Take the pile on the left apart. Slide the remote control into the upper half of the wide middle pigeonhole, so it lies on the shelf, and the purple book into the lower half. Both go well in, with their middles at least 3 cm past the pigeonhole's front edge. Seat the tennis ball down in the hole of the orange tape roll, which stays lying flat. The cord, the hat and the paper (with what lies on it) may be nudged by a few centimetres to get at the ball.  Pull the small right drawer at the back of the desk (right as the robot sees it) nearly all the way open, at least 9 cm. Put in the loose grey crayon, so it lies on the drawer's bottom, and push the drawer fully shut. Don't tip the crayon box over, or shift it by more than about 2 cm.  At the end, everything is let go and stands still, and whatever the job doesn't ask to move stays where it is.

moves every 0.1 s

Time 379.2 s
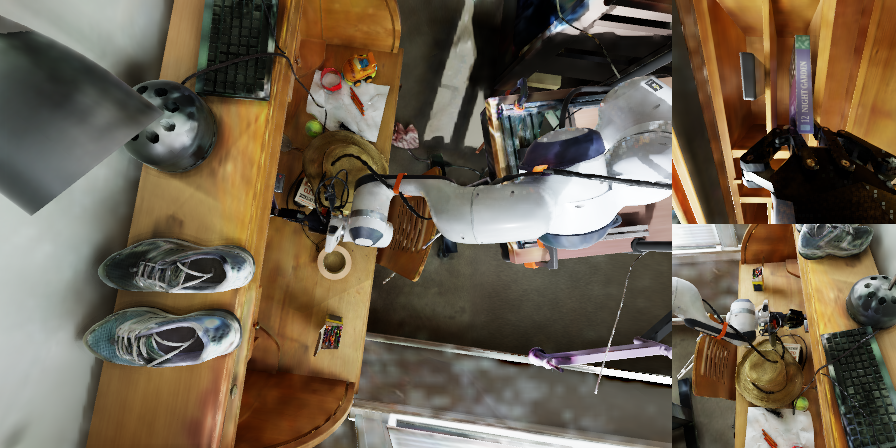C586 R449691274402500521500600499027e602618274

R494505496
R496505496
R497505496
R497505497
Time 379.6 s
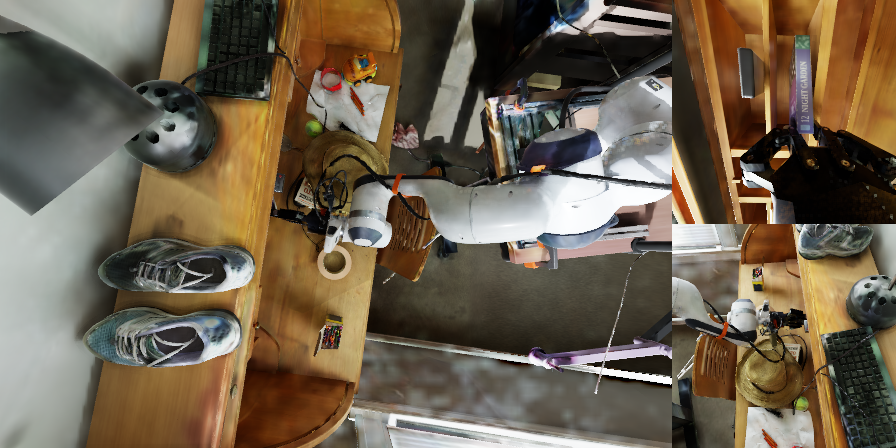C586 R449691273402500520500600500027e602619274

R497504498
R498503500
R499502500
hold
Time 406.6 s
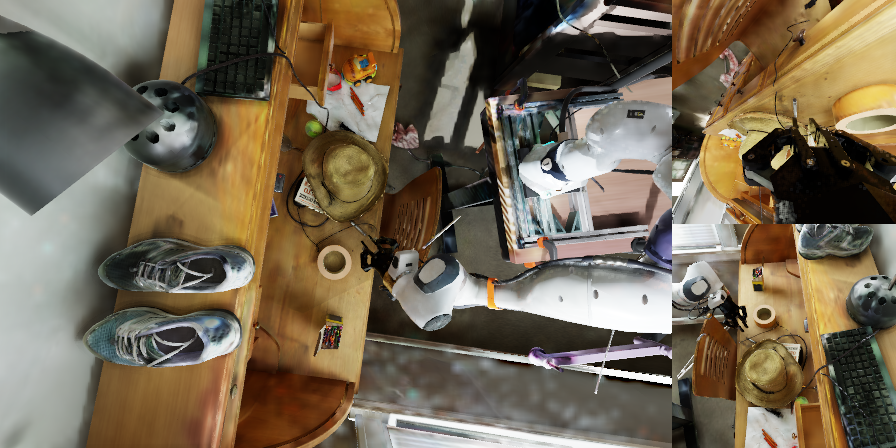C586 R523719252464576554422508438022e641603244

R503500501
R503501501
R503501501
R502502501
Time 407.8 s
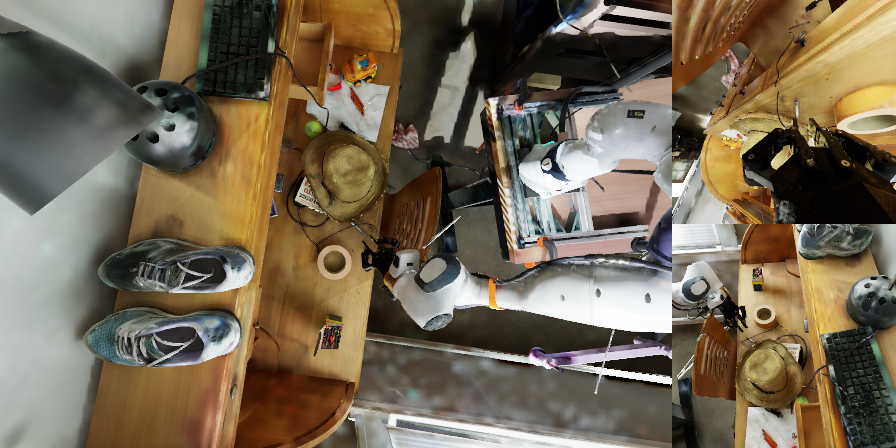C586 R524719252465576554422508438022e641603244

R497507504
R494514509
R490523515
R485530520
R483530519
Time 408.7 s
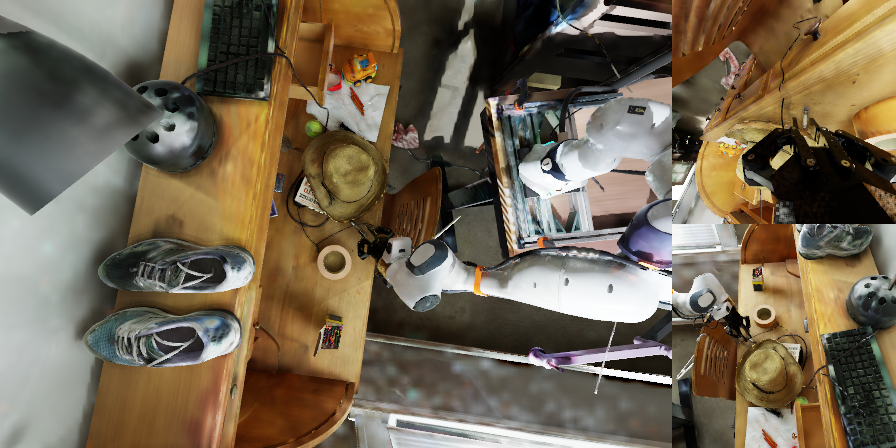C586 R522730261466577554422509439022e635607245

R486514504
R487511501
R488509500
R489508499
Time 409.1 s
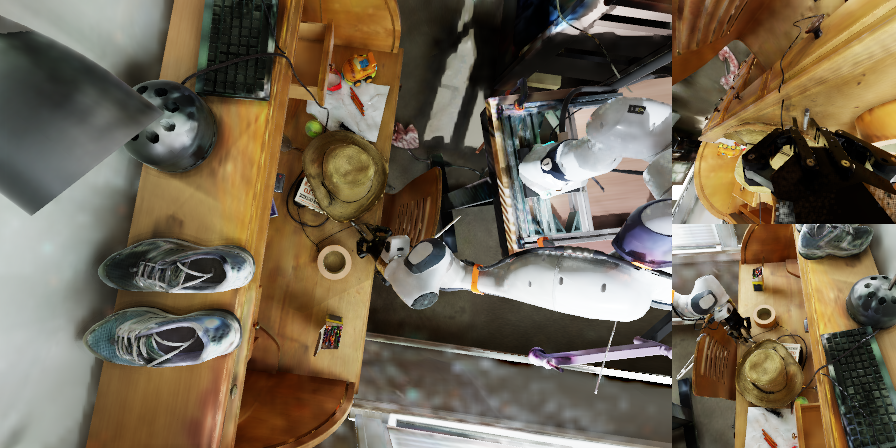C586 R521731261466577554422509438022e634608245

R489507500
R489507500
R489507500
R491507500
R493506500
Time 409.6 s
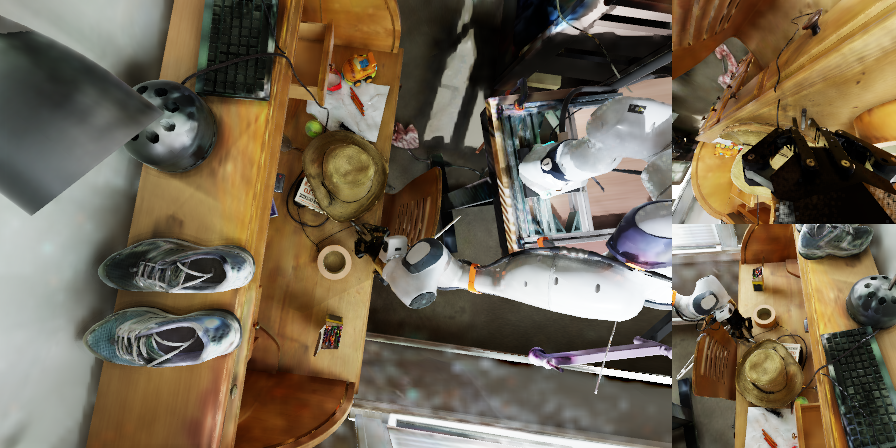C586 R519732262465576554422508438022e634610244

R497504500
R499501499
hold
hold
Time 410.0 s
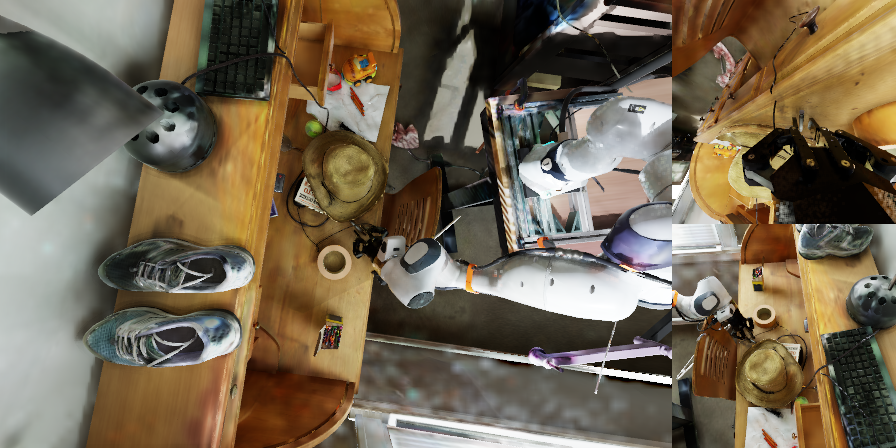C586 R518733261464576554422508438022e633612244

R502499500
R502499500
R502499501
R502499501
R502499501
R502499501
R502499501
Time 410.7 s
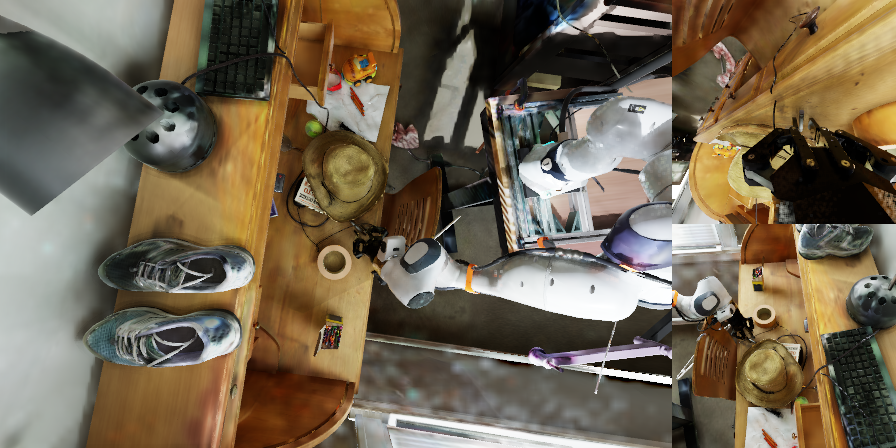C586 R518733261464576554422508437022e633612244

R502499501500500500478
R502499501500500500478
R502499501500500500480
R502499500500500500490
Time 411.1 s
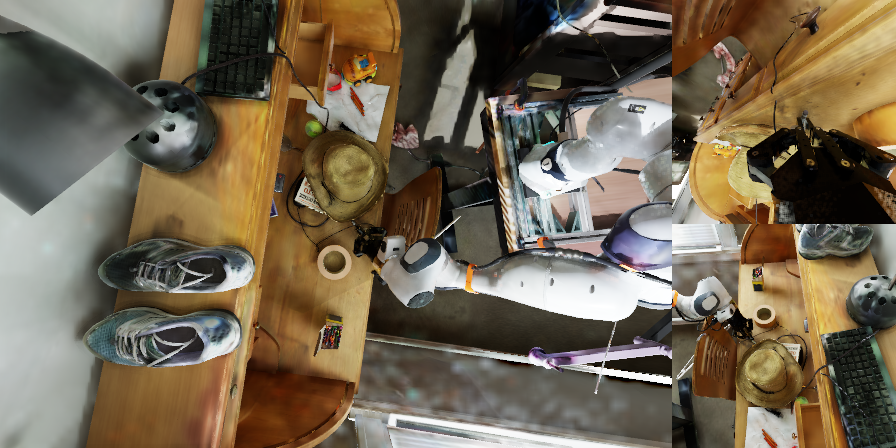C586 R518733261464576554422508438007e633612244

R502499500499500500493
R502499500499500500493
R502499500500500500493
R501499500
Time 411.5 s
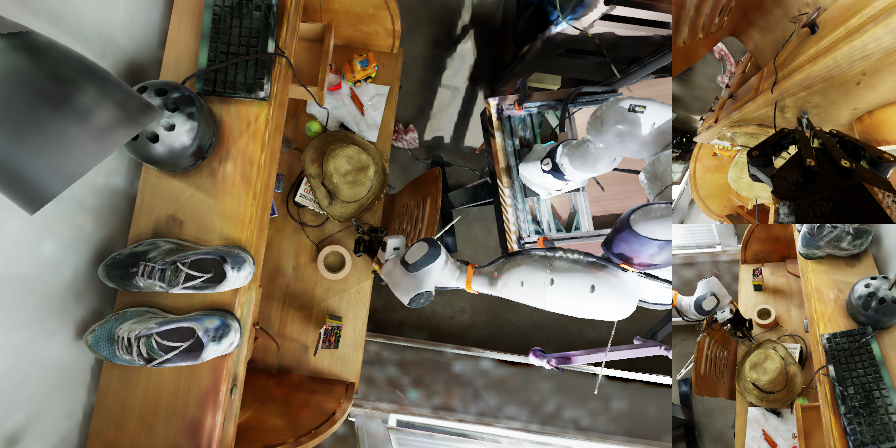C586 R519733262464577554422508437007e633611244

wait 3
R506496493
R511493487
R516485480
R520477478
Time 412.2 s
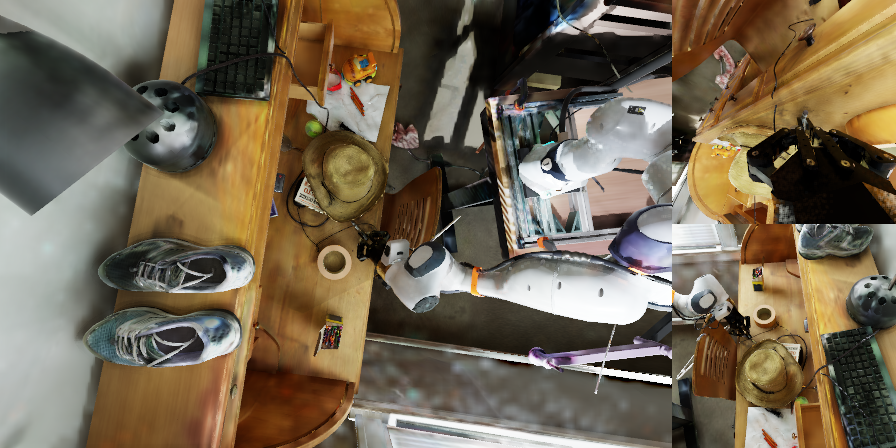C586 R521732257463577552424508436007e636610243

R522465478
R523456479500504500493
R519446486500504501493
R514439494500504501493
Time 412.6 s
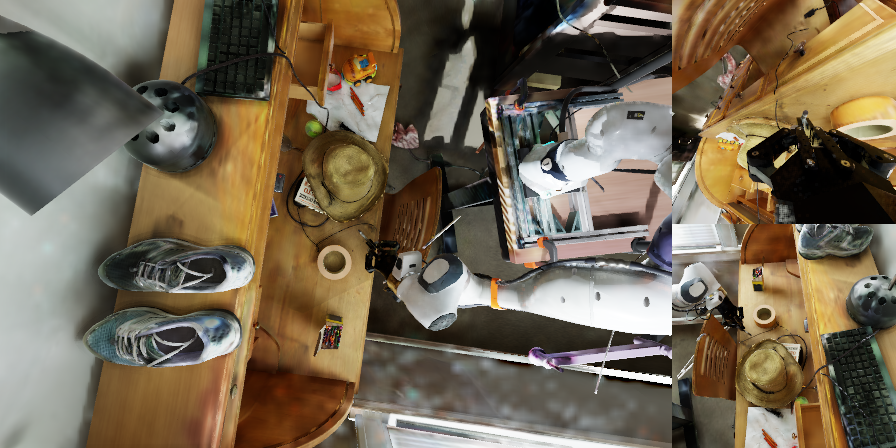C586 R526720249463577552424507435007e643602244

R505441514
R497445531501501500493
R485448551
R476449563501499499493
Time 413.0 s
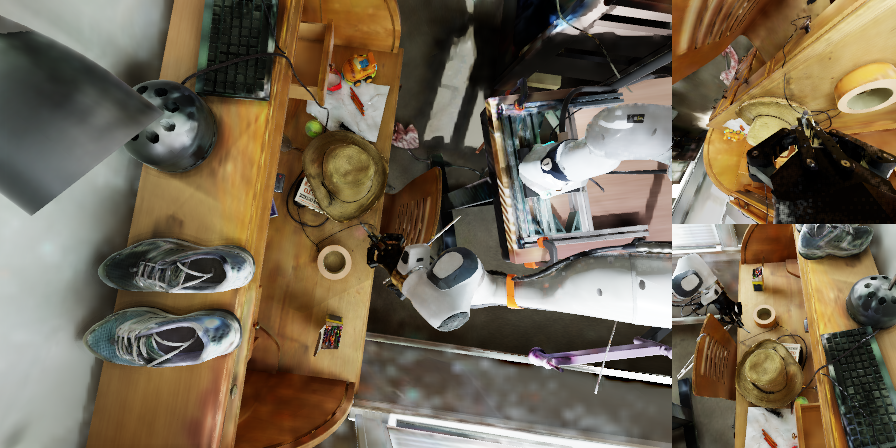C586 R525704258463576553423507437007e646592249

R470451571
R467454574499497499493
R468459577498496499493
R470461578498496500493
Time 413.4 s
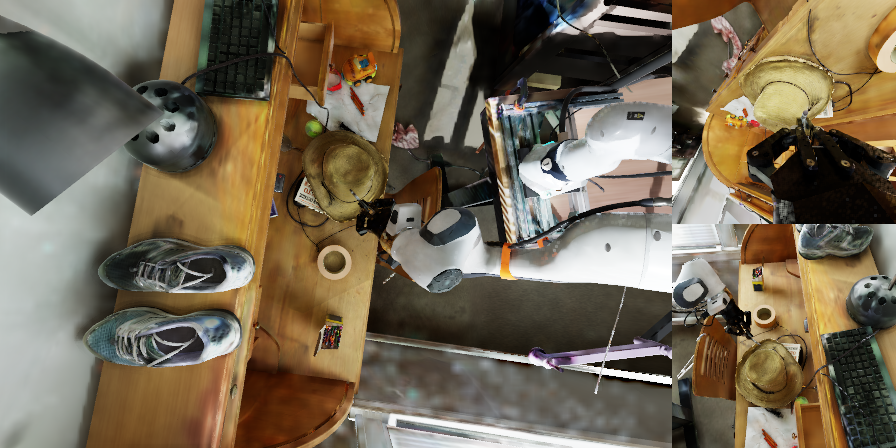C586 R516692282464577553423508436007e642584259

R472463578498496501493
R473463578498496501493
R475464579498495501493
R475465580499495502493
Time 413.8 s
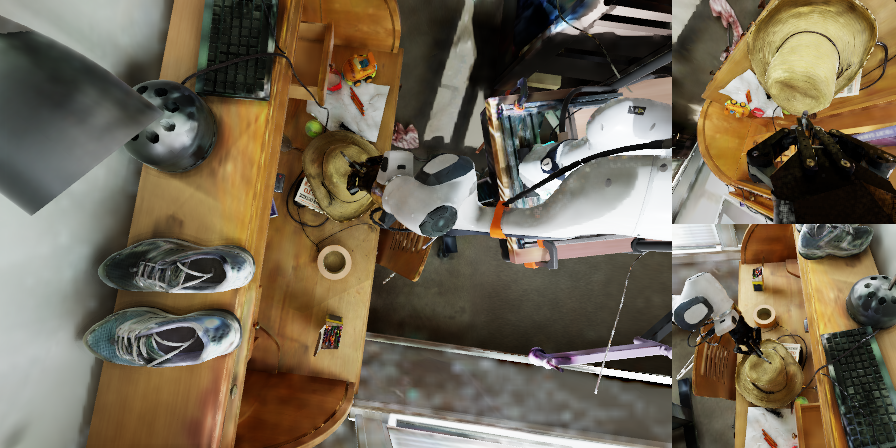C586 R510683308463578551425507434007e637578270

R477465581499495502493
R478465582499494502493
R479465582499493503493
R479465583499492504493
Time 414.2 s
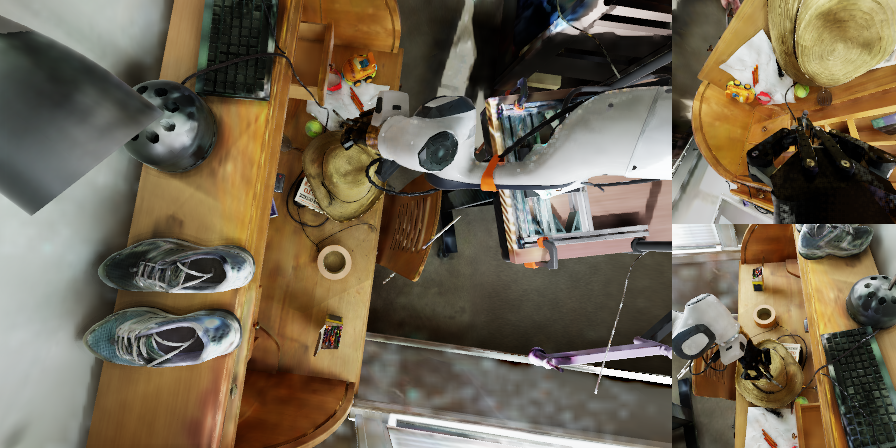C586 R505675334460578549428506431007e633574283

R481467583499491504493
R482468583499491504493
R483470581500490505493
R483471578500489506493
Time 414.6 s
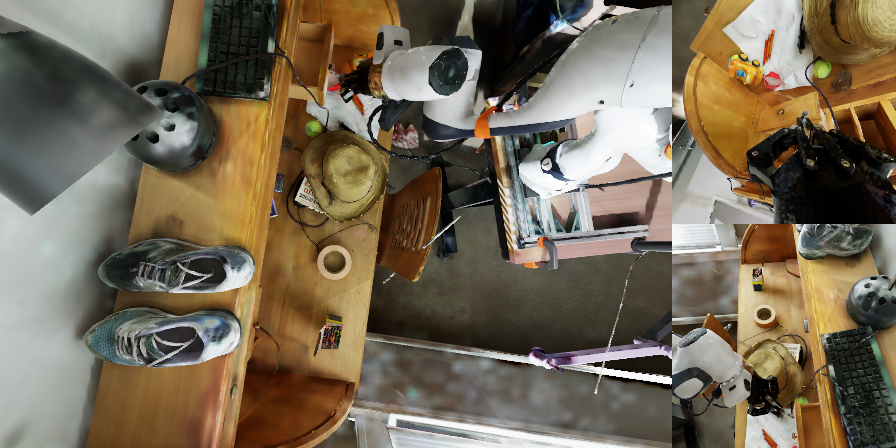C586 R503669361454577544433502426007e630572299

R472477567500490505493
R461483559501493503493
R447494544501495502493
R437505533
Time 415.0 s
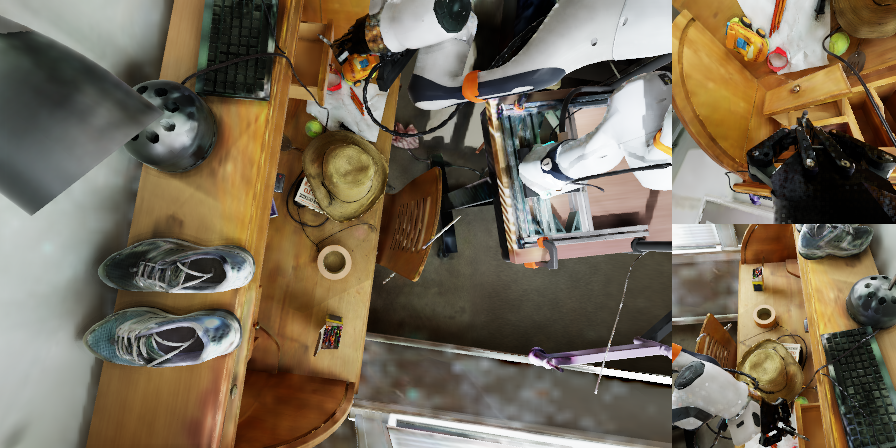C586 R496663377447575539439499421007e626573311

R441515524
R448522520
R460520516501501497493
R471515514501502497493
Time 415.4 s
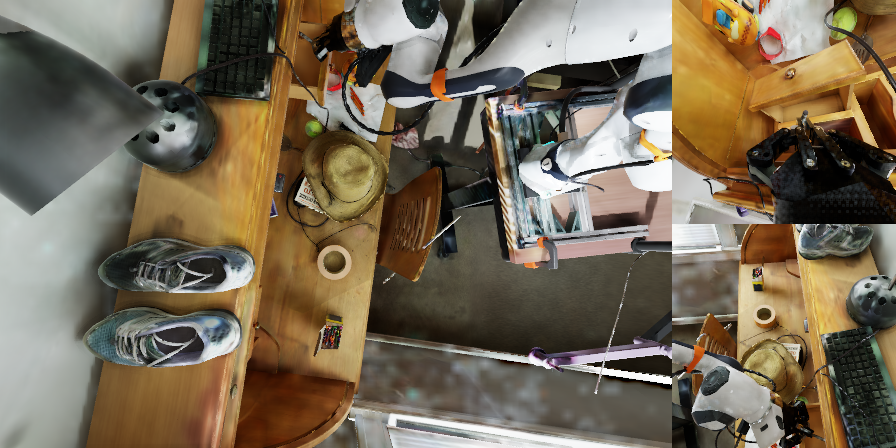C586 R484667380446575539440499420007e617580314

R480510512501502497494
R486507510
R490506509
R492506509
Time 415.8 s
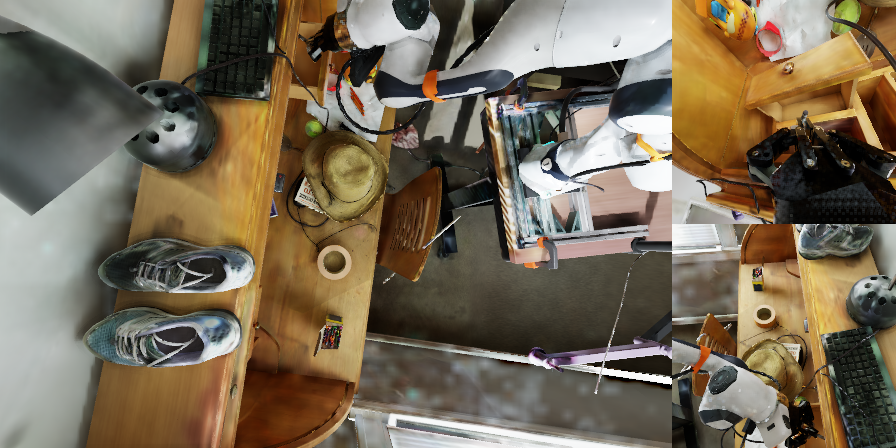C586 R482667381446575540440500420007e615583315

R493507509
R494507509
R493506507
R494504504
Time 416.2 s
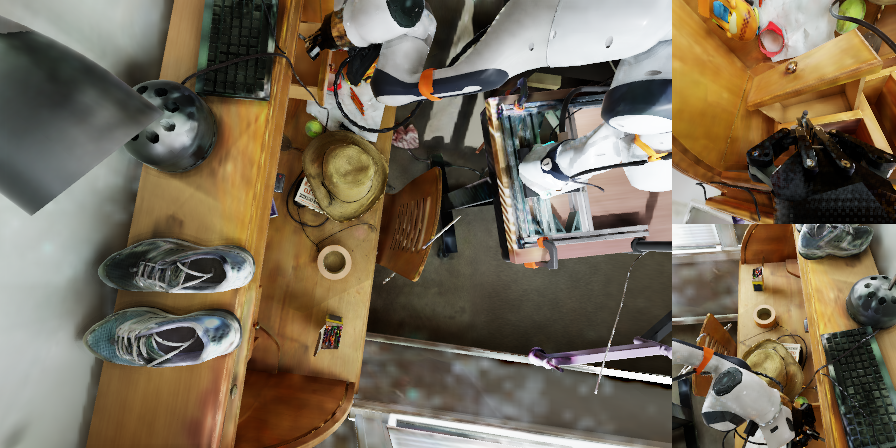C586 R481669383448576540439501421007e613584315

R496502502
R498500500
hold
R501498499
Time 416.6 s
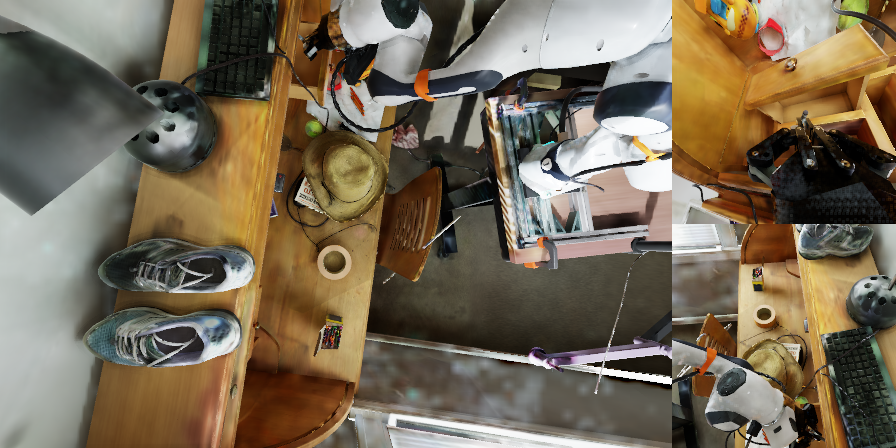C586 R480669384448576540439501421007e612585315

R502498499
R502499499
R502499499
R502499499
R502499499
R502499499
R502499499
R501506499499500500494
R500513499498500499493
R498522500497500497494
R496528501496500495493
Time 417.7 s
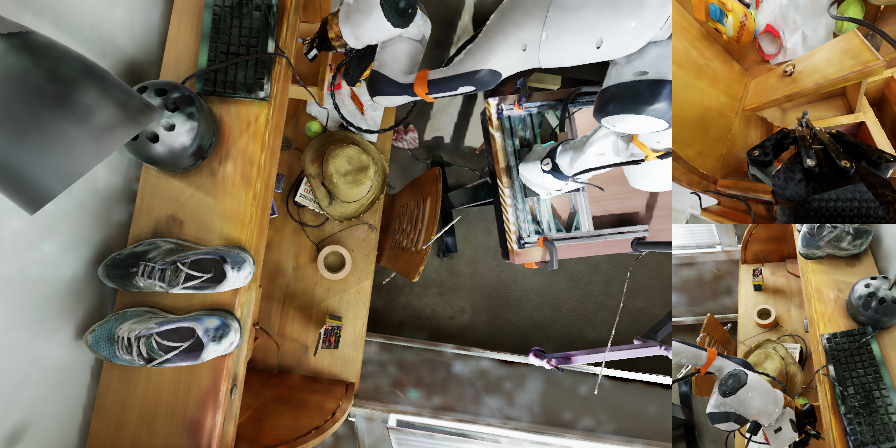C586 R480672383450578538438499421007e612586316

R490530503495499492494
R483529505495498491493
R479525506496498492494
R477524507497499494493
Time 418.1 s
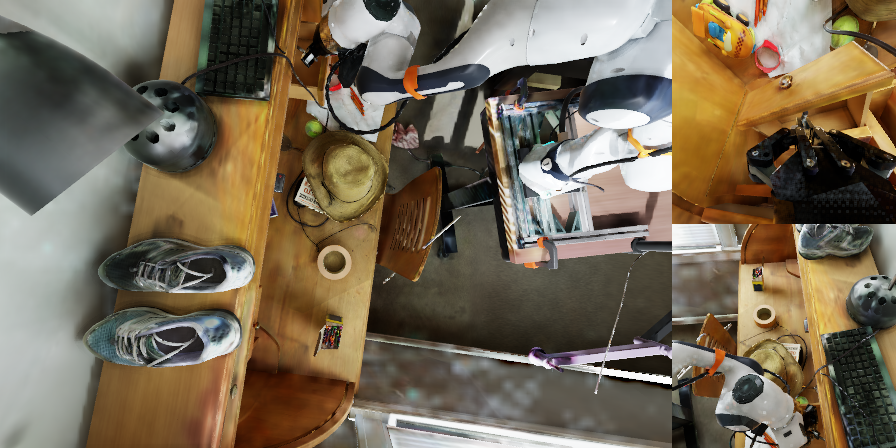C586 R479679382457584533438499422007e609590320

R479523507499500496494
R480523506500501497494
R483519506
R486516505
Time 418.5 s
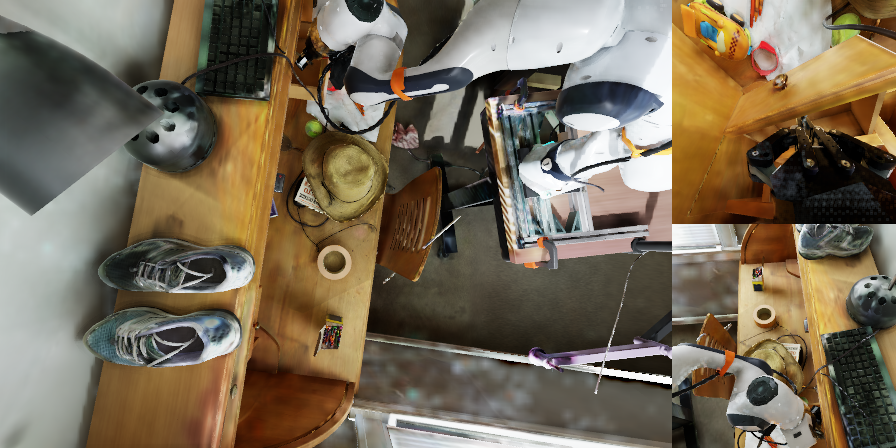C586 R476684383461586532437500422007e605595321

R489511505
R492507505
R494505505
R495505504
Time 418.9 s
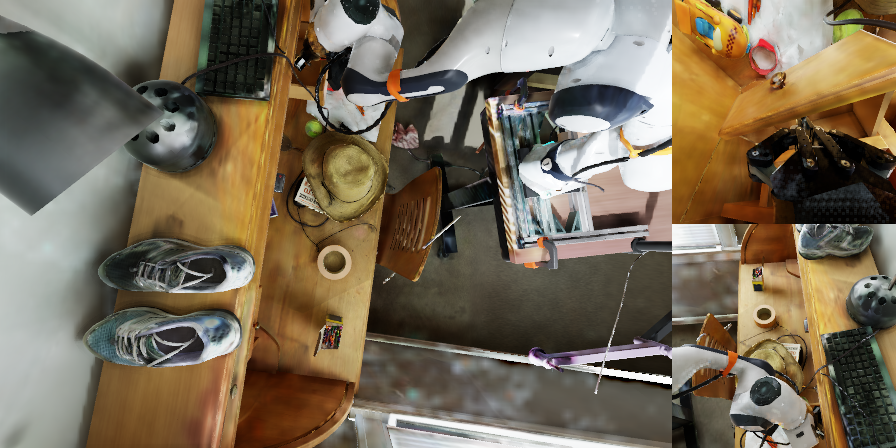C586 R474685383461586532437500422007e604597321

R495505504
R495505503
R495505503
R496504502
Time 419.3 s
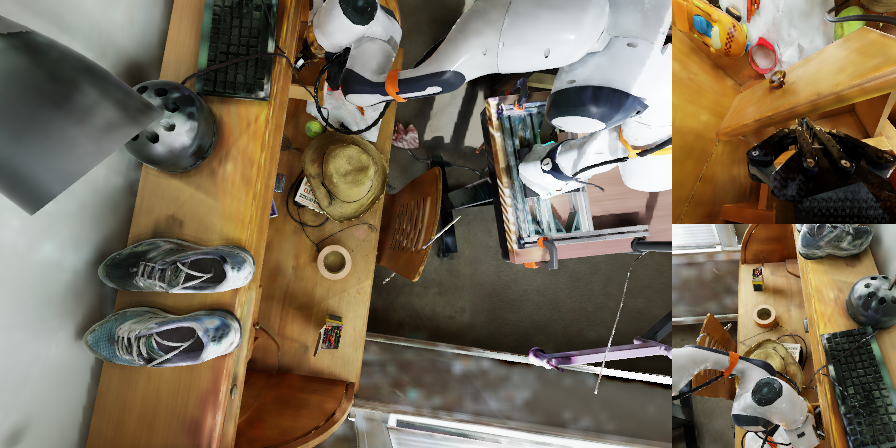C586 R474686384461586532437500422007e603598322

R498502502
hold
hold
R501498501
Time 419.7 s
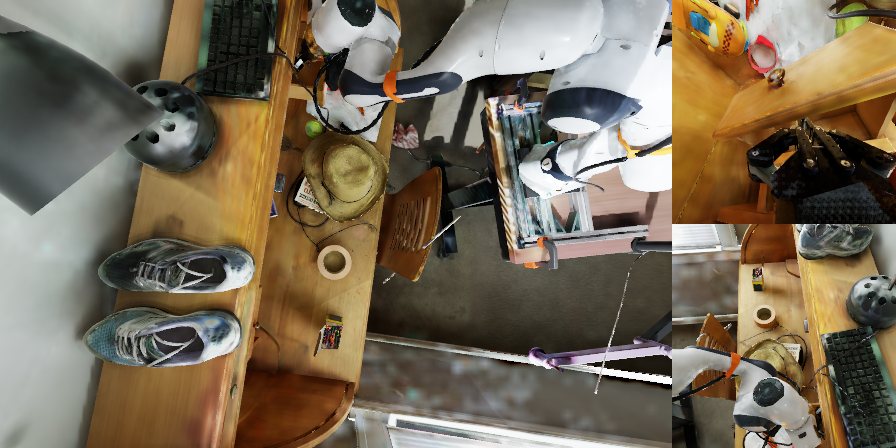C586 R473687384460586533437500422007e603599322

hold
hold
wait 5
R501500498500500500516
R501500498500500500516
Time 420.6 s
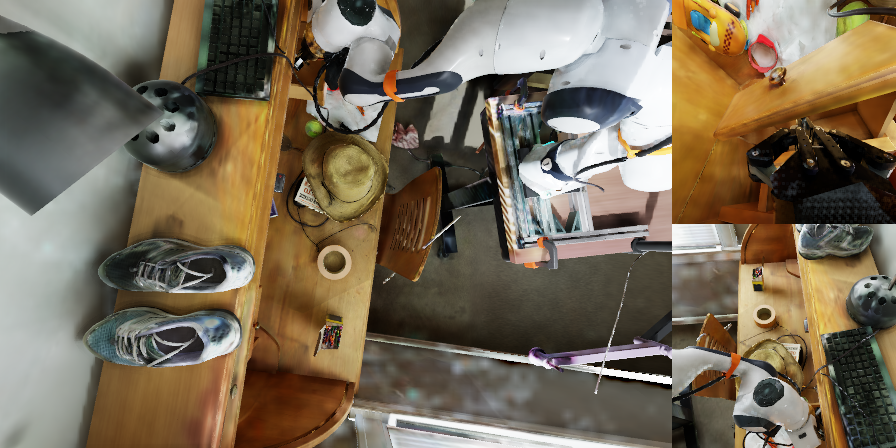C586 R473686385460586533437501422011e603599322

R501500498500500500515
R501500498500500500507
hold
hold
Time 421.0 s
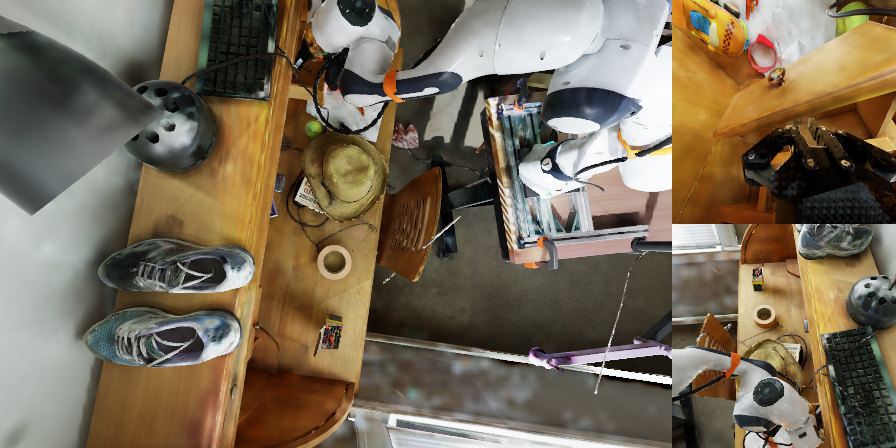C586 R473686384460586533437501422022e603599322

hold
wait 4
R505491499500497500500
R509482498500494501500
R515470497501489502500
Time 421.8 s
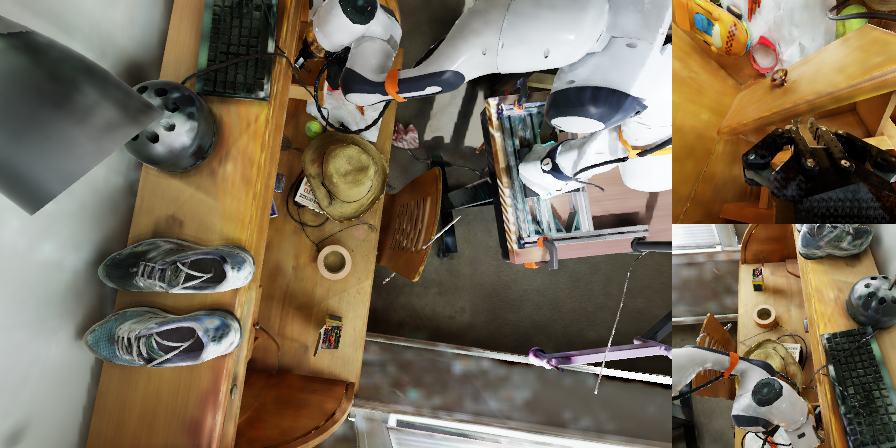C586 R474684384460586533438501422022e604597322

R520461495501485502500
R529460492502482504500
R536462490502480506500
R549473487504479509500
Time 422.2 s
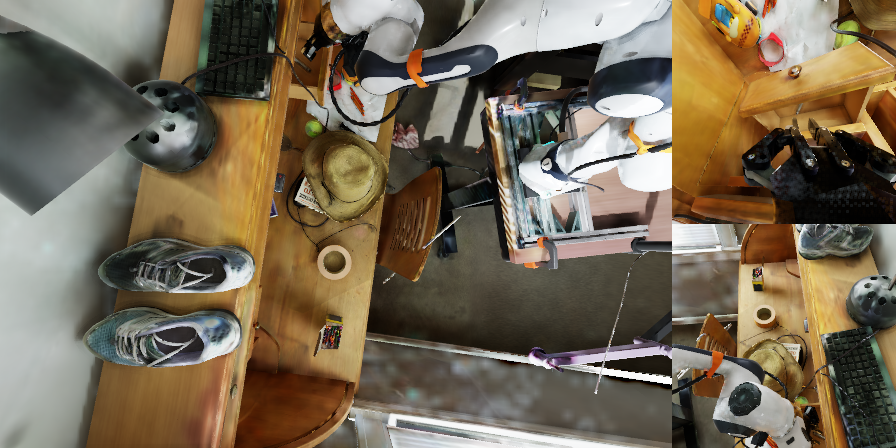C586 R480674384452583528449500414022e613586323

R560482485505479511500
R560494485506481512500
R556501486507482511500
R539513490507484509478
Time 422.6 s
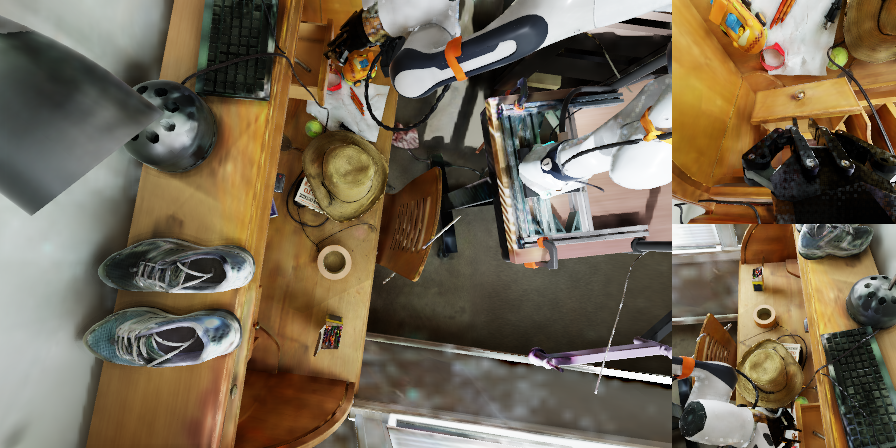C586 R495674379439577520465497406021e626576329

R524523496507486508478
R505522503506489507480
R490518508504493506490
R476509511503496506500
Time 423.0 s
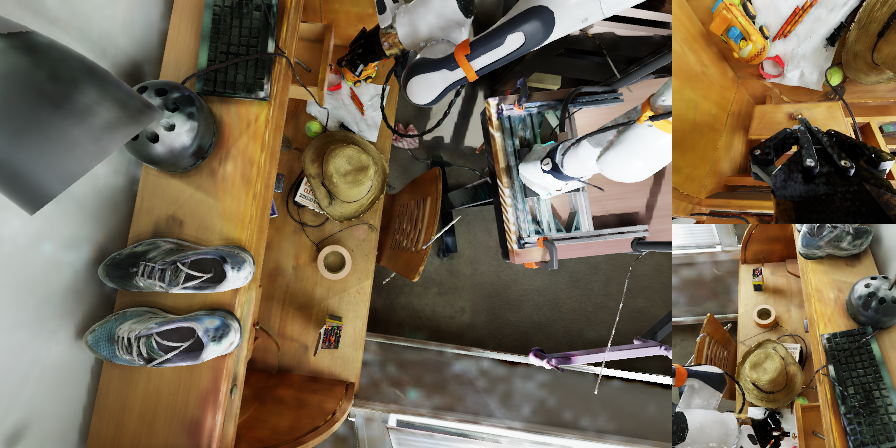C586 R501682376435574516475499403000e629577337

R467501512503497505500
R455494514503498505500
R445492516503498505500
R439494517502499504500
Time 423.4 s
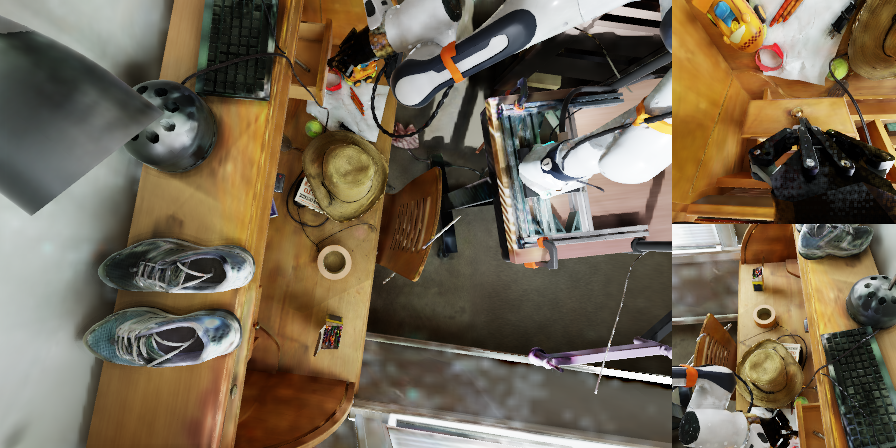C586 R493682377433573516476500403000e624581338

R436497518501499503500
R438497518
R441497517
R450497516
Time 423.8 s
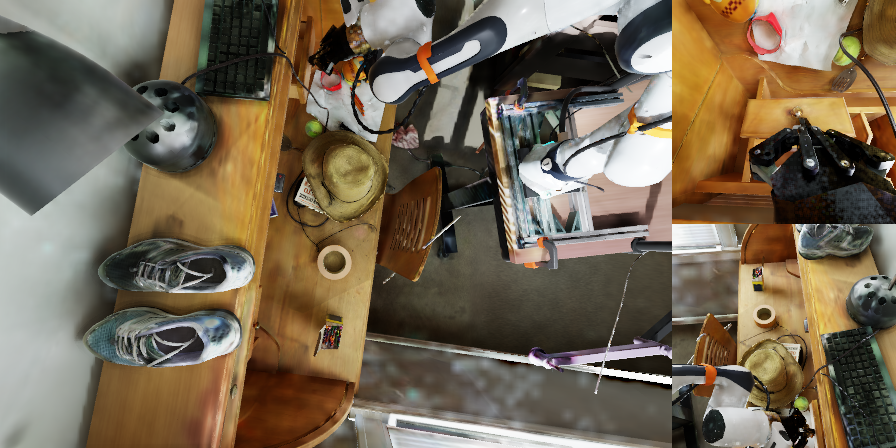C586 R480682379433572516477500403000e617587337

R457498515
R466498514
R472498514
R479498513
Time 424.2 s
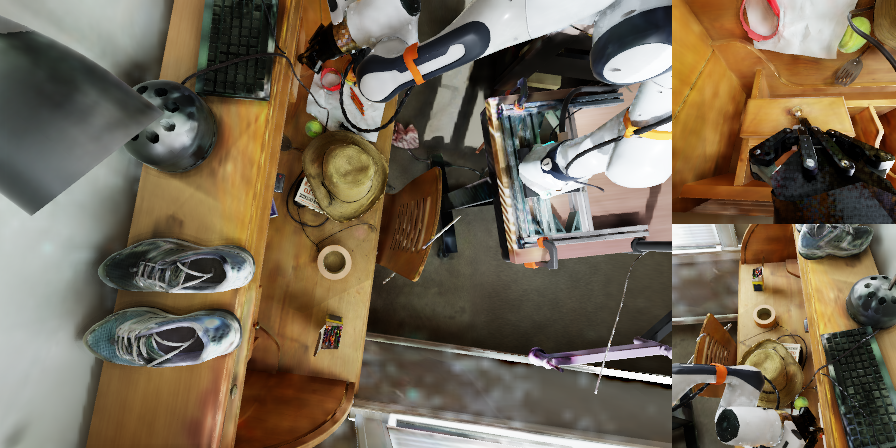C586 R473682380432572515477499403000e612592336

R483498512
R487498512
R488498512
R489498511
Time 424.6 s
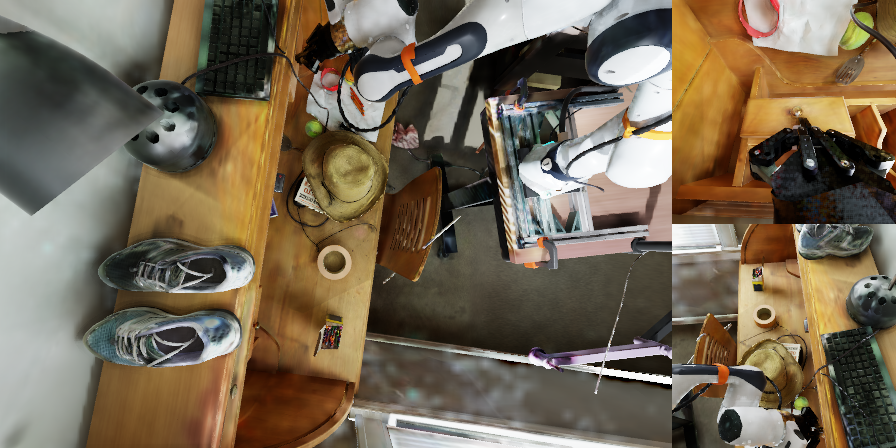C586 R472682380432572515477499403000e612593337

R490498511
R491499510
R493499507
R495499504
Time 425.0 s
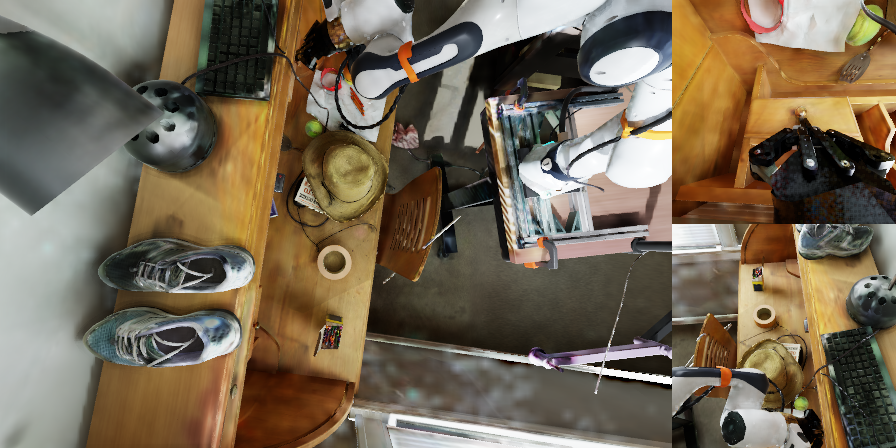C586 R471682382432572516477500403000e611595337

R496498502
R496497501
R496497501
R496497501
R496497501
R496497501
R496497501
R496497501
R496497501
R496497501
R505494498
R514491496
R524491491499500500500
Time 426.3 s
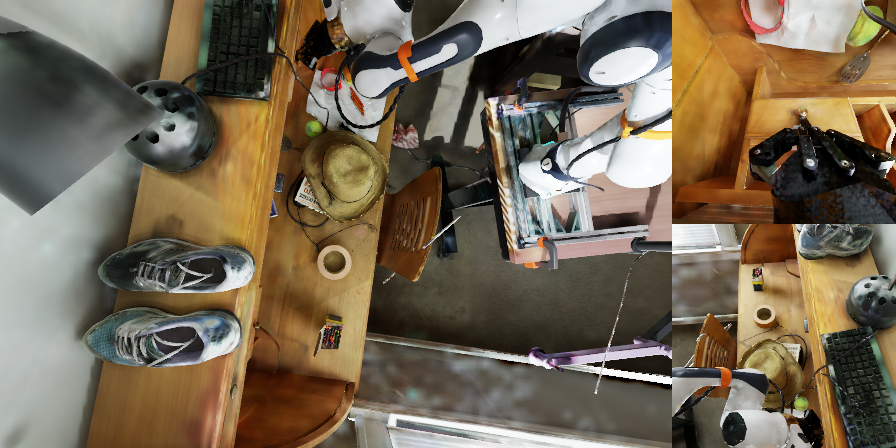C586 R471682383432572516477500403000e611594338

R533492485497500499500
R532506477493498495500
R527520471489497491500
R519540464482496487500
